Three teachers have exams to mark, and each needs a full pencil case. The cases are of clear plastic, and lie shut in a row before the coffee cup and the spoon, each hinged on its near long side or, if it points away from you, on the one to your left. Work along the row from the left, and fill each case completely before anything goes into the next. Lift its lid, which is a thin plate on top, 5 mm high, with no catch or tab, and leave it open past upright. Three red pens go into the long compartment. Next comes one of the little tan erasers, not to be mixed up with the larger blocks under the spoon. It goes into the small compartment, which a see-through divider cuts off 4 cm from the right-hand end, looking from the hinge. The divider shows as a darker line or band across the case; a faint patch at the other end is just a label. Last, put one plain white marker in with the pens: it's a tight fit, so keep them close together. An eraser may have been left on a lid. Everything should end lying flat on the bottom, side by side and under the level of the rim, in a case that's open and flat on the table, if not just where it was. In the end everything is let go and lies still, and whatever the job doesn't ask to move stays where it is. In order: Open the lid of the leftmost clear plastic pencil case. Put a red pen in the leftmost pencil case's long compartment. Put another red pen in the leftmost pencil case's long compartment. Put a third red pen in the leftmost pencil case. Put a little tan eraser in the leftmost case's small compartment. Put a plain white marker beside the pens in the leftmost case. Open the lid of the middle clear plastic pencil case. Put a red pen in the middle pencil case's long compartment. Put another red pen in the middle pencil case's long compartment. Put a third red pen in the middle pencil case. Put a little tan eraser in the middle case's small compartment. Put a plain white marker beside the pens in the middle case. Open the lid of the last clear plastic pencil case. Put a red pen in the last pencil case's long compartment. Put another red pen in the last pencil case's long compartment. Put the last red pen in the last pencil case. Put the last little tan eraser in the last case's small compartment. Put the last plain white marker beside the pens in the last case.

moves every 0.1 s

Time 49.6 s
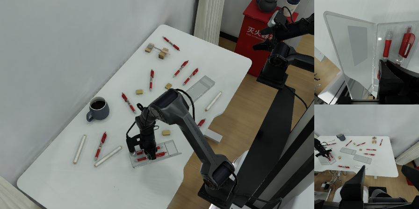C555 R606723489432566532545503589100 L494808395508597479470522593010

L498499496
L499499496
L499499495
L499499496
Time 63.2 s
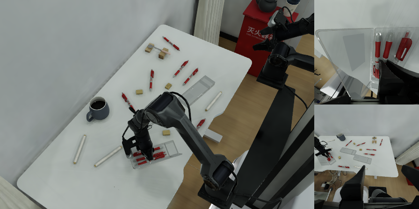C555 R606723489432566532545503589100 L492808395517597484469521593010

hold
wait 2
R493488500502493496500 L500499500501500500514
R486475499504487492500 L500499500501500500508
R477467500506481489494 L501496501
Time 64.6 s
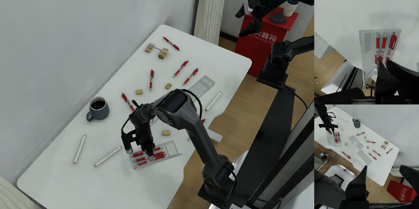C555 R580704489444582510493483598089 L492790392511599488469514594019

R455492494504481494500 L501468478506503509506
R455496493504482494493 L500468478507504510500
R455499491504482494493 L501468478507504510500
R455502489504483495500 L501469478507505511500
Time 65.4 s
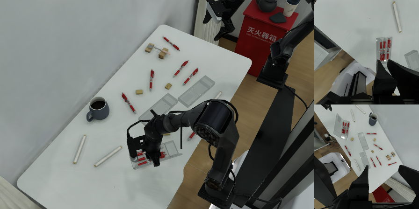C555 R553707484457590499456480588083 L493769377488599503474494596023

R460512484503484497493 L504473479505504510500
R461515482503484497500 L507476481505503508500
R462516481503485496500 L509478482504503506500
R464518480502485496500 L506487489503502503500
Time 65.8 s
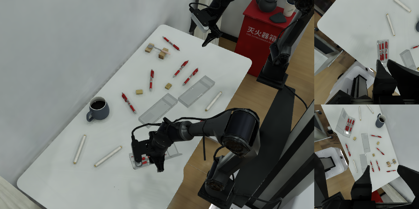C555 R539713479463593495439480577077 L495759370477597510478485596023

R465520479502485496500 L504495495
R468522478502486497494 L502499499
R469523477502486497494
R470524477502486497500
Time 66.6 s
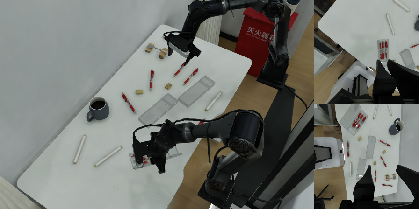C555 R521731466475596491417484553071 L496758369477597511479485596023

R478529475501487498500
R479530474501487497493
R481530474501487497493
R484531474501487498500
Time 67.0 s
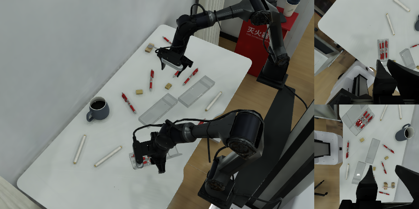C555 R514742459481598489410486541065 L496758369478597511479485596023

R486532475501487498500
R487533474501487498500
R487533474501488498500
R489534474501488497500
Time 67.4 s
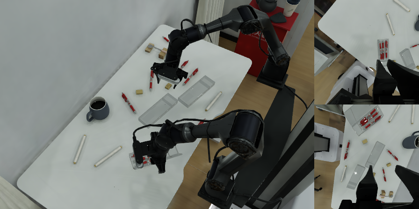C555 R511752452485598489405489529065 L496758369478597511479485596023

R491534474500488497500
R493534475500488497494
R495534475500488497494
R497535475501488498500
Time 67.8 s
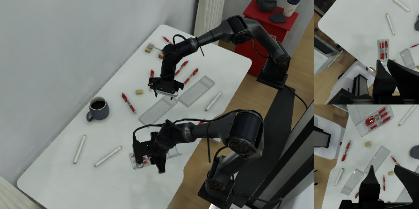C555 R508766444491599489401493515059 L496758369478597511479485596023

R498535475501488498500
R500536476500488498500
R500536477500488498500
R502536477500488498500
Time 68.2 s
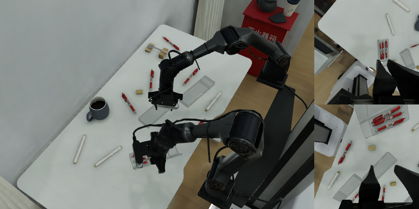C555 R509779438496599489400496502059 L496758369477597511479484596023

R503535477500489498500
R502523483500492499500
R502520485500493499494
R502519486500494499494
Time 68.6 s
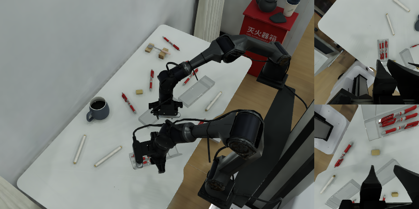C555 R510788433499599490400498494055 L496758369477597511479484596023

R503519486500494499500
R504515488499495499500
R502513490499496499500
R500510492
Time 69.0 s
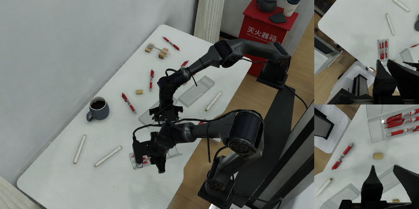C555 R511794431501599490401500489054 L496758369477597511479484596023

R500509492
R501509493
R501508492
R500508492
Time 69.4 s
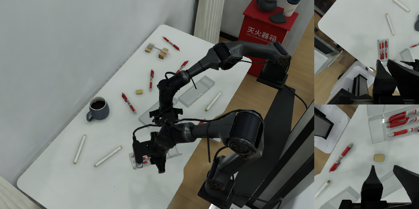C555 R511797430501599490401500488054 L496758369477597511479484596023

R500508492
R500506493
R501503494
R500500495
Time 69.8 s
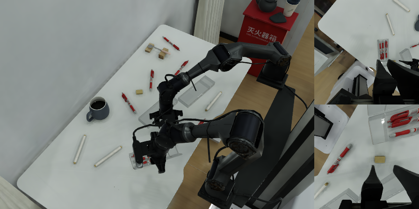C555 R511799429501599490401500488054 L496758369477597511479484596023

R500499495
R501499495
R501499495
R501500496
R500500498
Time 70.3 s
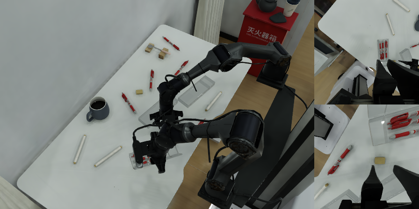C555 R511799428501599489401500488054 L496758369477597511479484596023

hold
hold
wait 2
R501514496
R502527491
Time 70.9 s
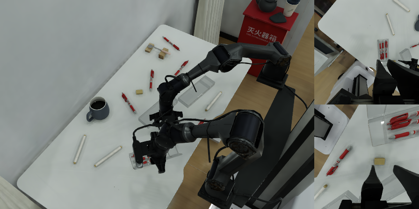C555 R511801428501599489401499488054 L496758369477597511479484596023

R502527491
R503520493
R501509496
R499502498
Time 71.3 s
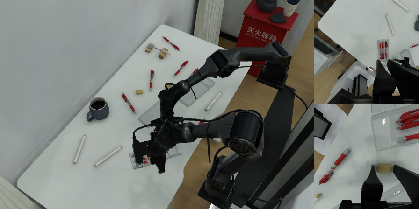C555 R512808426502599489401500487054 L496758369477597511479484596023

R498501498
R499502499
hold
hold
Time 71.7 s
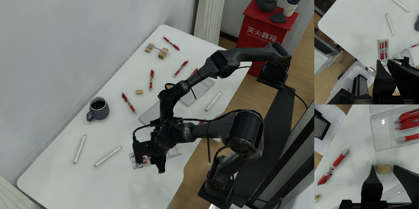C555 R512808425501599489401500487054 L496758369477597511479484596023

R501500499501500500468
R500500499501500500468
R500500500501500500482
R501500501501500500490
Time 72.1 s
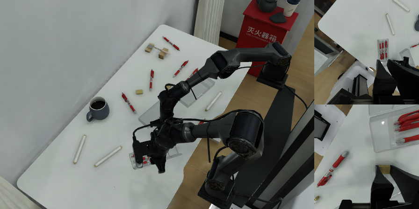C555 R511808425501599489401499487032 L496758369477597511479484596023

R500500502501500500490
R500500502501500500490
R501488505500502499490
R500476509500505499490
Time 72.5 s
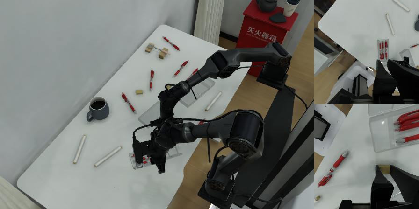C555 R512807425501599489401500488032 L496758369477597511479484596023

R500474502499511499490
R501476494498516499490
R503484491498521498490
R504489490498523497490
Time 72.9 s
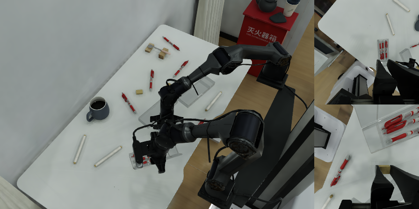C555 R511801424500599488400500503032 L496758369477597511479484596023

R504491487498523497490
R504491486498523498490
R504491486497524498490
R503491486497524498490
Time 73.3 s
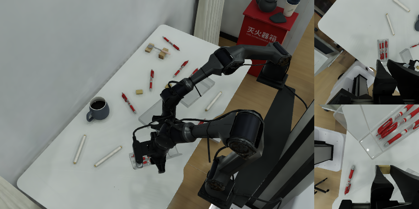C555 R513800420500599488405504531032 L496758369477597511479484596023

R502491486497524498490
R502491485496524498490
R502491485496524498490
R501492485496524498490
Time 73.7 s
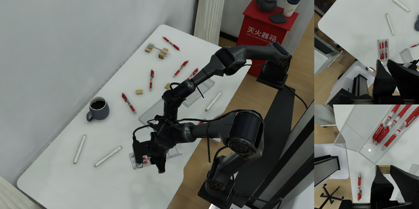C555 R514799416499599487417506555032 L496758369477597511479484596023

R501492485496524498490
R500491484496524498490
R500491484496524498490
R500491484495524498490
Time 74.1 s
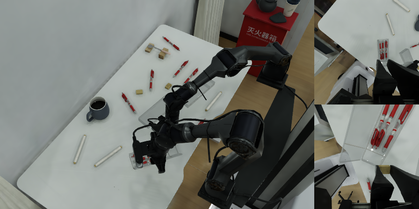C555 R515798412498599486435510575032 L496758369477597511479484596023

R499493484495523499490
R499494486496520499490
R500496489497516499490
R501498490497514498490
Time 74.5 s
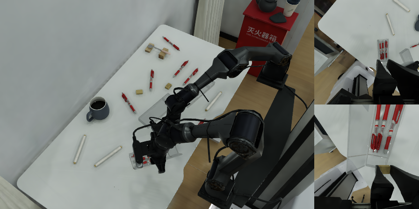C555 R516798409497599484453513587032 L496758369477597511479484596023

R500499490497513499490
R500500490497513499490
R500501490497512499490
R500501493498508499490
